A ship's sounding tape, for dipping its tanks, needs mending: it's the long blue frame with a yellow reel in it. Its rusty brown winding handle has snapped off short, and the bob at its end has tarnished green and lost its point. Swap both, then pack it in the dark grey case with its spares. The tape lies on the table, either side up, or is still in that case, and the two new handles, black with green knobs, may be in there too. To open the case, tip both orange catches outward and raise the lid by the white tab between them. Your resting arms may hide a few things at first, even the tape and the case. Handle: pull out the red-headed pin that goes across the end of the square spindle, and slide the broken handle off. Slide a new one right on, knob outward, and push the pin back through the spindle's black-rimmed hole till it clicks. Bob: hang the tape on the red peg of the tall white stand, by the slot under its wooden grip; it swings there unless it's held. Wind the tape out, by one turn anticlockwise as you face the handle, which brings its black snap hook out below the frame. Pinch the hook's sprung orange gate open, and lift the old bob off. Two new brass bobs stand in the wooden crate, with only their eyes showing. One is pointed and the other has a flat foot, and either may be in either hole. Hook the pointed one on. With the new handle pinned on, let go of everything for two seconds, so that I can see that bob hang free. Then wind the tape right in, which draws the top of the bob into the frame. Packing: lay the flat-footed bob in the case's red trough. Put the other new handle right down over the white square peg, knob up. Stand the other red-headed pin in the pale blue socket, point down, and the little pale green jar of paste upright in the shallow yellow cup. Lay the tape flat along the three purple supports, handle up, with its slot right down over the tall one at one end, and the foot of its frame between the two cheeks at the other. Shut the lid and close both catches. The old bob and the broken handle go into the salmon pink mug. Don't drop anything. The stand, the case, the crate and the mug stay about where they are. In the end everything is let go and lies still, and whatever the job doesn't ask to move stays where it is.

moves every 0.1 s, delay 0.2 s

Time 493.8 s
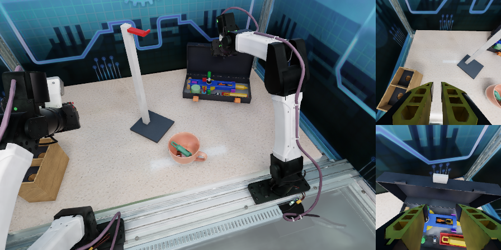C549 R545626476506558581600494497055 L422608355480564574596500526014

R498477514510508506500
R498478512509506504500
R498480509508505503500
R497481509508504503500
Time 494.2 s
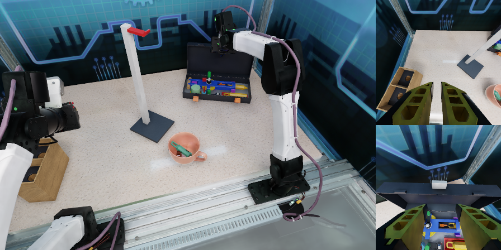C549 R545624479509556583600498491055 L422608355480564574596500526014

R497481508507503503500
R497482508507503503500
R497483507507503502500
R498488505505502502500
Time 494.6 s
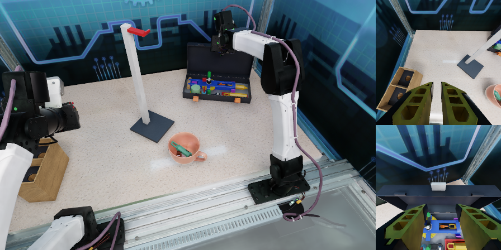C549 R545623479510554583599499489055 L422608355480564574596500526014

R499492504504501501500
R500494504503500501500
R500495503
R500497503
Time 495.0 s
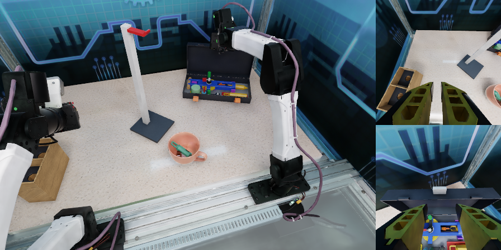C549 R544620480511552585599500487055 L422608355480564574596500526014

R500498502
hold
hold
hold
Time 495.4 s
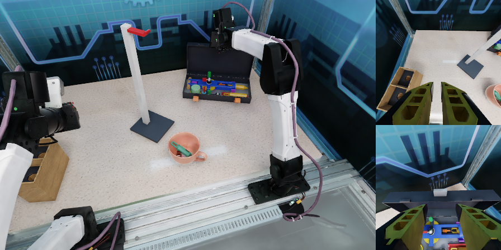C549 R544619481511550586599501487055 L422608355480564574596500526014

hold
R502504506
R503507512
R502510517
R502512518
R504512518
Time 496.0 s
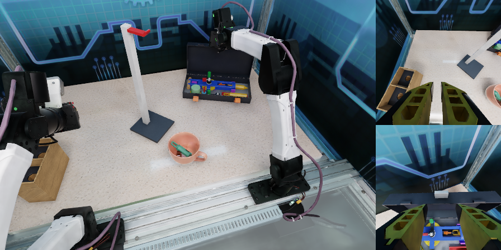C549 R543620483511550586599502487055 L422608355480564574596500526014

R506511516
R505508510
R504508508498498498500
R503507508498498498500
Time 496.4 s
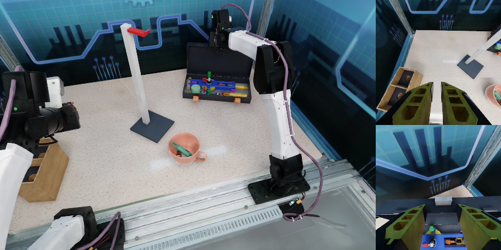C549 R543623489511549586599502486055 L422608355480564574596500526014

R502507507498498498500
R503510505497498498500
R504512505497498498500
R505510504497498498500
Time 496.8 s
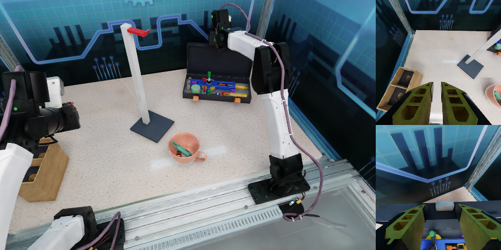C549 R543623491511548587599503486055 L422608355480564574596500526014

R505510505497498499500
R505510506497498499500
R504509506497498499500
R503509503497498498500
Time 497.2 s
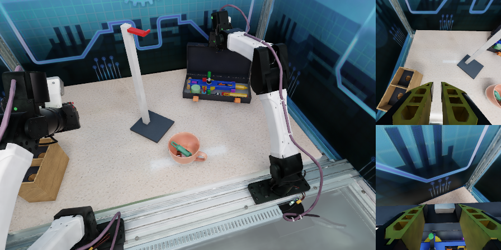C549 R544625493512548587599502485055 L422608355480564574596500526014

R503509500496497498500
R503509498496497498500
R503508498496497498500
R503508498496498498500
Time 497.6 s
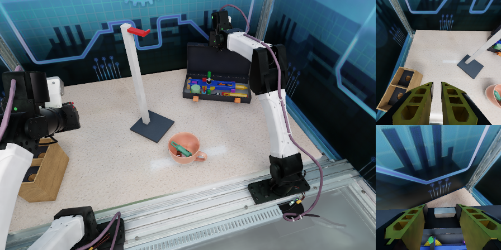C549 R544625495512547587599503485055 L422608355480564574596500526014

R503508498496498498500
R502508498497499499500
R501507498497499499500
R500505498
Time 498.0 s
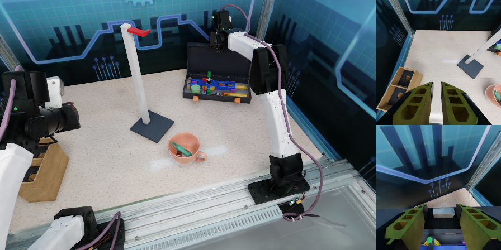C549 R545626495511548587599502486055 L422608355480564574596500526014

R500505498
R500503499
hold
hold
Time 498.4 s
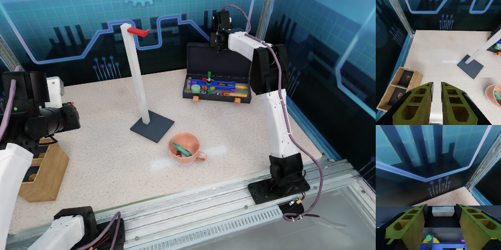C549 R545627494511550586599501487055 L422608355480564574596500526014

hold
R500501500500500500495
R500501500500500500495
R500501500500500500495
R500501500500500500495
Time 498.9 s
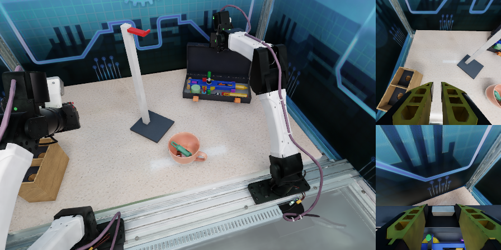C549 R545627494511550586599501487051 L422608355480564574596500526014

R500501500500500500495
R500501500500500500495
R500501500500500500495
R500501500500500500495
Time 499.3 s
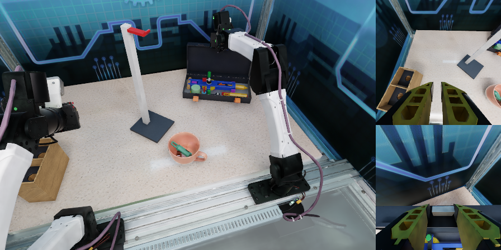C549 R545627494511550586599501487044 L422608355480564574596500526014

R500501500500500500495
R499501500500500500495
R498501500500500500495
R498501500500500500495
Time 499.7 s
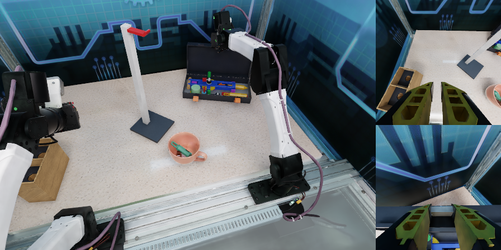C549 R545627494511550586599501487037 L422608355480564574596500526014

R497501500500500500495
R498501500500500500495
R499501500500500500508
hold
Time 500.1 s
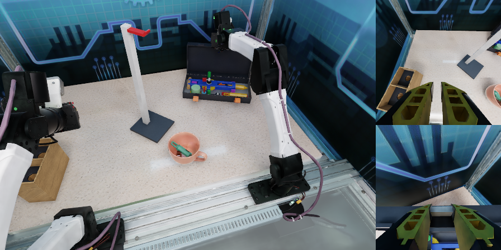C549 R545627494511550586599501487036 L422608355480564574596500526014

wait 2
R498499494
R496498487
R497497478
R496496469
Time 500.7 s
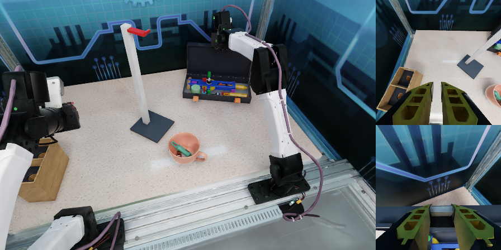C549 R545627495511549586599501487036 L422608355480564574596500526014

R495497462497500500500
R495498459496500501500
R495500458496501501500
R495501458496501501500
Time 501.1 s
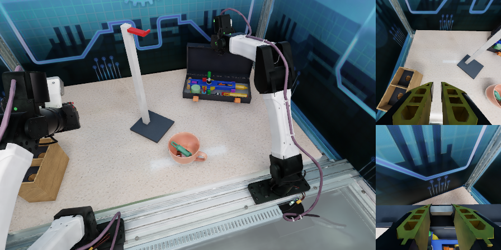C549 R545626489511546588599501487036 L422608355480564574596500526014

R495503459497501501500
R495505458497501501500
R495507459
R495509460
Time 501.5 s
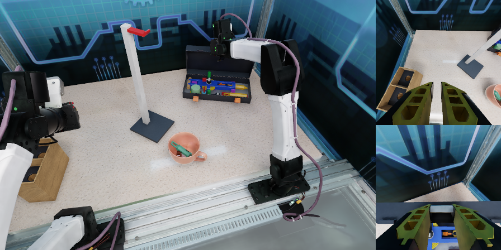C549 R543626479511546588599501487036 L422608355480564574596500526014

R495511461497500501500
R495514462
R495516462498500501500
R496518464
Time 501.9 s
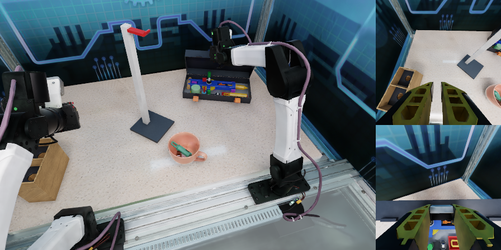C549 R542629470511545588599501487036 L422608355480564574596500526014

R496520465
R496522467497501501500
R496524469496501501500
R497527469496500501500
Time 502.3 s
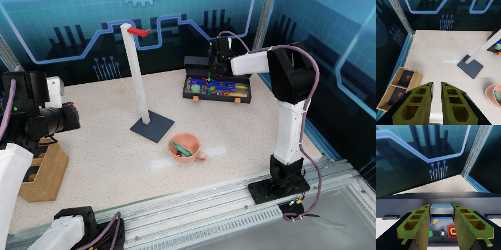C549 R541633461512544589599501487036 L422608355480564574596500526014

R497529471496500500500
R497532471496500500500
R497533474496500500500
R497535476495499500500
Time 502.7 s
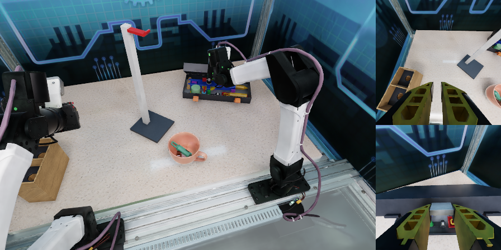C549 R540639455512543589599502486036 L422608355480564574596500526014

R498537479495499500500
R498536482496499500500
R498535485497499500500
R498532489
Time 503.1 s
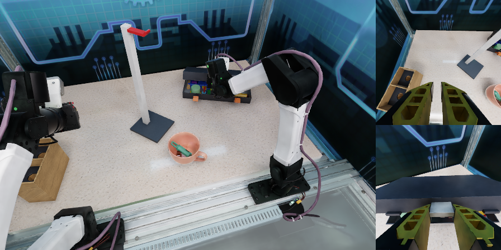C549 R539647448512545589599501486036 L422608355480564574596500526014

R499523493
R499515496
R498508499
R498502500503500503500
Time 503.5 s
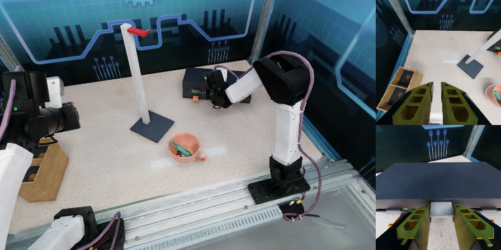C549 R539658444512549587599499487036 L422608355480564574596500526014

R498503500502500503500
R497503500502500503500
R497502500502500503500
R498503500503500503500
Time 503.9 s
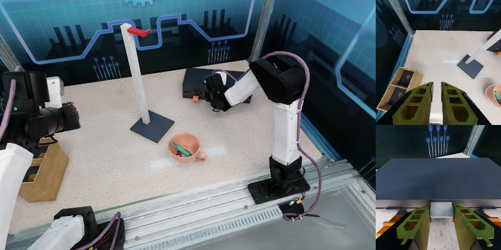C549 R539661444512549586599498487036 L422608355480564574596500526014

R498503501503500503500
R498503501503500503500
R498503501502500502500
R498503500
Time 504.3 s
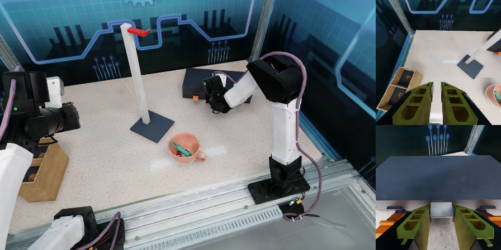C549 R539663443512548587599499487036 L422608355480564574596500526014

R499503500
R499503499
R499503499
R499503499
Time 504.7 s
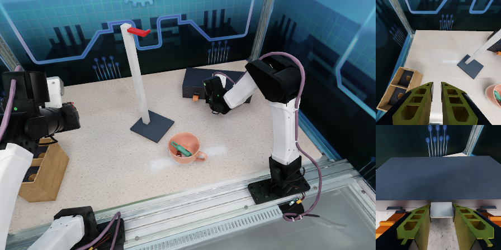C549 R539663444513547588599499486036 L422608355480564574596500526014

R499503499
R498503499
R498503499
R498503499
R499503499
R499503499
R499503499
R499503499500499502520
R498503499500499502520
R499501499500499502511
R499494501
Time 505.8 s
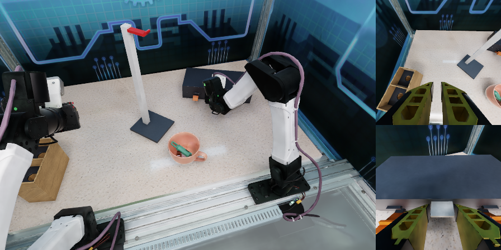C549 R538664443512548587599499487050 L422608355480564574596500526014

R499492502502500502500
R500491502502501502500
R501492501502501502500
R501492501
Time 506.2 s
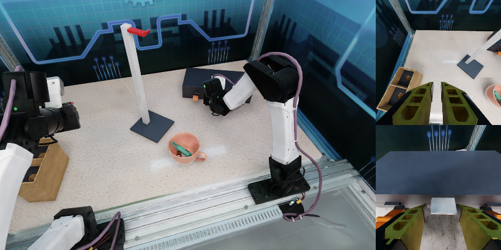C549 R538666443511549587599499488055 L422608355480564574596500526014

R501492501
R501492501
R501493501
R500494501
